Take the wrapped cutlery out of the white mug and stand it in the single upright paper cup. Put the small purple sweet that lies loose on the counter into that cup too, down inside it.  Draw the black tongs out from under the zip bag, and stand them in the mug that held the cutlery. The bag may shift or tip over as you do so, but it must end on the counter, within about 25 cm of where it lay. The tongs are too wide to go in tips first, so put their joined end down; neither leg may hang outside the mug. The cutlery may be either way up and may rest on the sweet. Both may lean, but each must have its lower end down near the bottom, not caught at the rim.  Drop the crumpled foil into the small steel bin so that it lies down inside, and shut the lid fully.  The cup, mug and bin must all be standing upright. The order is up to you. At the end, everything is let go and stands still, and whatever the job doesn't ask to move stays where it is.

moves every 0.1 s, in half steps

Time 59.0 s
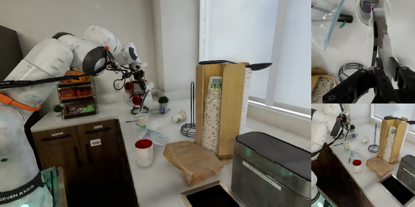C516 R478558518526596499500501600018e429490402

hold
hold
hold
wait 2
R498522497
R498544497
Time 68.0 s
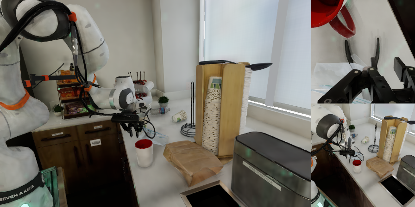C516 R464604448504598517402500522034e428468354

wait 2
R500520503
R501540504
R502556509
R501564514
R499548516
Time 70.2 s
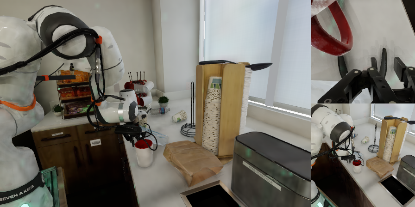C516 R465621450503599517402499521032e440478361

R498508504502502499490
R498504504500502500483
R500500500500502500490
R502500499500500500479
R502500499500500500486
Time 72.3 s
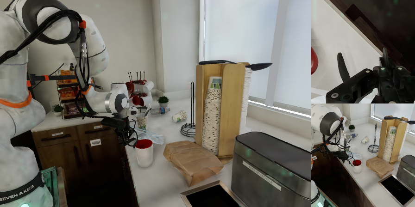C516 R449613445497600503410496544007e426468362

R470434395460496508493
R472434398458494507493
R474430404454494510493e324452559
R478428411453494511493e287466597
R488420426453492508493
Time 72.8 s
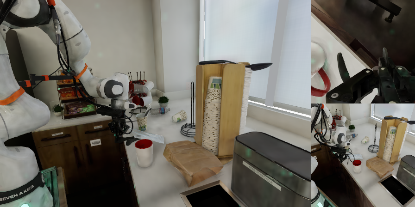C516 R443600431486597481410496544007e407460363

R498412441454490502493
R505400464458488502493e402498553
R505396481465488507493e457500523
R506396491470490510493
R507396492473490513493
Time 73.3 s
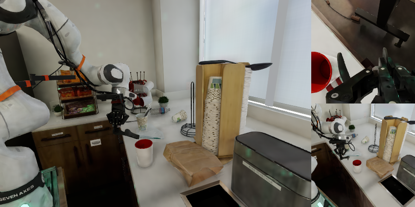C516 R445584426488590458408506539007e392459373

R508398491472490516493e489508531
R509398488472490516493e470514550
R515400483469488516493
R519404478468486514493
R522410476467484513493
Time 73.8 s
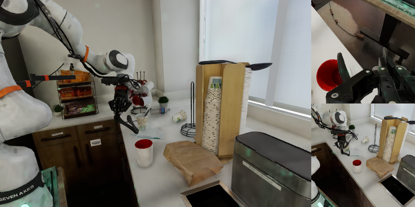C516 R449566423485582445406505534007e390460377

R524414472466484511493
R530420467466484511493
R535422463464484512493
R540424460464484512493
R541424458464484512493
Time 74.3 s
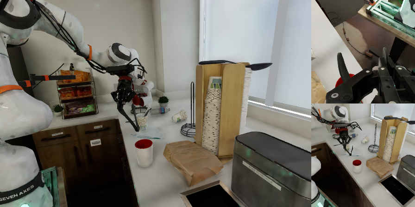C516 R457551417488570430403508525007e386464386

R544432456464480512493
R548438454463480514493
R545456453463478514493e482536562
R540472457464480512493e482534559
R531484461469482512493
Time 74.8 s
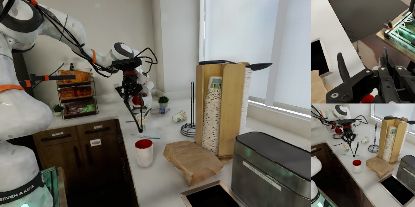C516 R467542408496556417401509511007e384467392

R521492471473488511493
R515500473477490510493
R513506477480490510493
R511510479483492511493
R511514481486492511493
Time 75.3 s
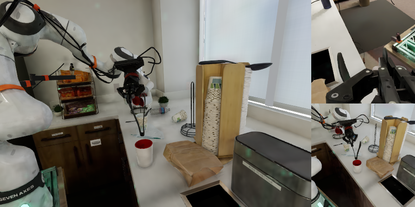C516 R471541404501546411401510504007e383469396

R512514483487492510493
R512514483487492510493
R511514484487492510493
R506514488490494510493
R502512493493496510493
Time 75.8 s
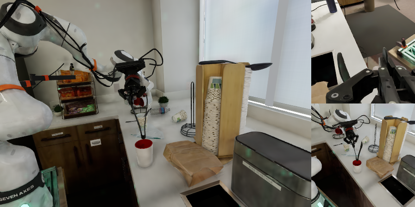C516 R473541402505542410400510499007e382470397

R499512496494498509493
R499510496494500509493
R499510496494500509493
R498510497494500509493
R498508497496500508493
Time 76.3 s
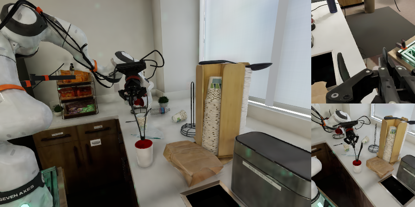C516 R473542401504541409400507498007e383470397

R497506500
R496502501
R497500502
R495500504
R495500504
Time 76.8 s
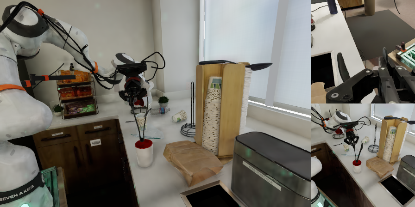C516 R473543401504540408400505498007e382471399

R495500504
R495498504
R497498502
hold
hold
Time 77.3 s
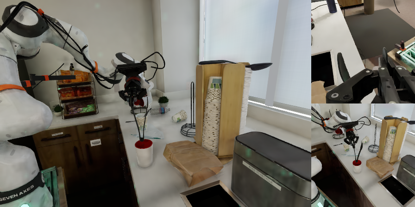C516 R473543401504540409400505498007e382471399

hold
hold
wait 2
R500520500500500497493
R498540501500502493493
R500564503501502492493
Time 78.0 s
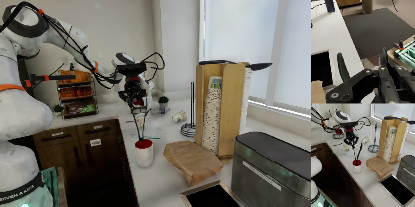C516 R472544402502541409400505500007e383472399

R502584503501500489493
R505596504500498490493
R506598505501498492493
R508594507502498493493
R509584506502498493493e490538543
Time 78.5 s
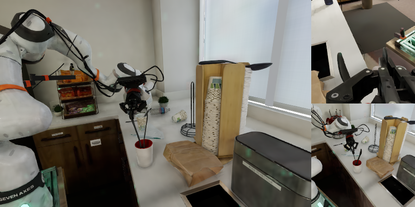C516 R472560403503543410400507500007e383476404

R508564504501498494493e491532534
R508552501501498494493
R507546500
R506538498504498495493
R506536495504498495493
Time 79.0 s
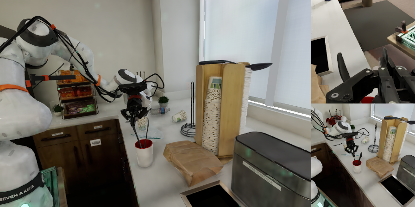C516 R472567404503544410400507500007e382480409

R505534496505498496493
R505534496505498496493
R505528496504498495493
R505528496504500495493
R505530496504500495493
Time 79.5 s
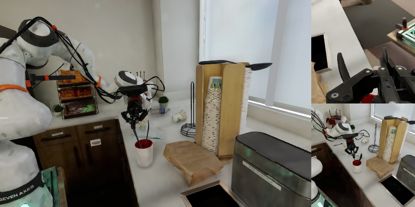C516 R472570403503545411400507501007e382480409

R503528498504498495493
R505524496504498495493
R503520498
R503518498501498494514
R503516498501498494509
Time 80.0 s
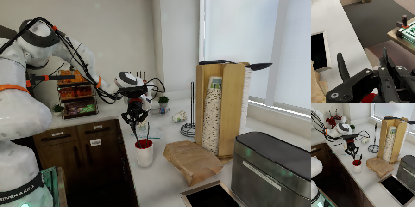C516 R472572403503546411400507501012e383480409

R503514498501498494518
R500510497502498496508
R500506497500498497515
R499502498499500498508
R500500500500498500506
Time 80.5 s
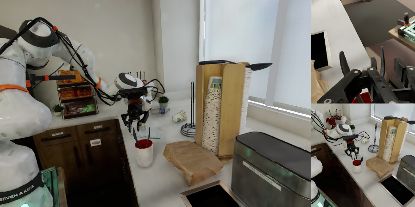C516 R473574403504547412400509501034e382480409

hold
hold
hold
hold
R498490517
R499480531
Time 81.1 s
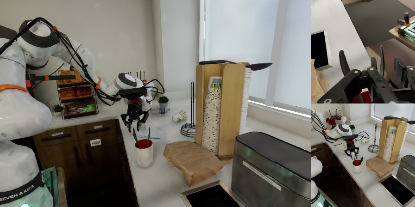C516 R473574404504547412400509500034e382480409

R496466551
R493452563
R485436559
R479426551
R472420539
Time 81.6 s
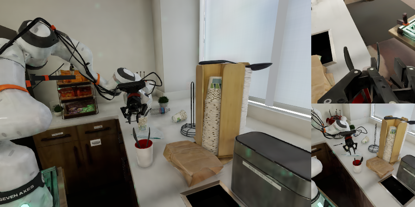C516 R471566413506547412401511499034e381480409

R470416530
R478432517e487490490
R488450507e493492490
R493468498
R496478495499504506500
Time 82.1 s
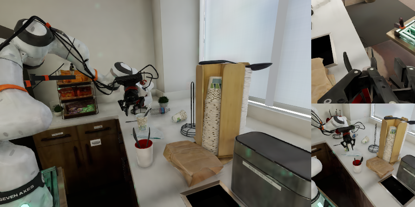C516 R468559416507547412401512499034e379480408

R496482495499504506500
R496482495499502506500
R497486500
R498490501
R497494502
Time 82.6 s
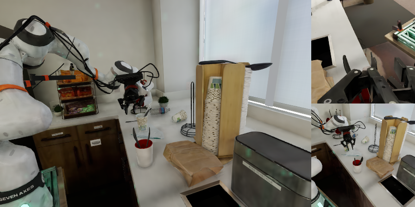C516 R468557416505546411400510500034e379479408

hold
hold
hold
hold
hold
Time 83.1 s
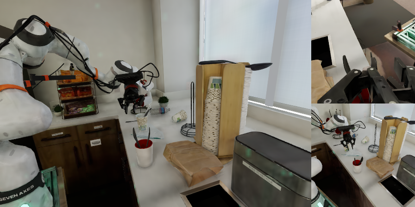C516 R468556416505546412400509500034e379479408

hold
hold
hold
hold
hold
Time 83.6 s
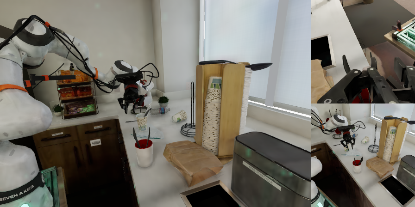C516 R468556416505547412400509500034e379479408

hold
hold
hold
hold
hold
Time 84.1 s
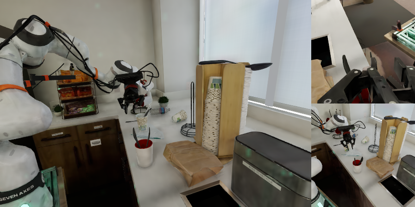C516 R468556416505547412400509500034e379479408

done
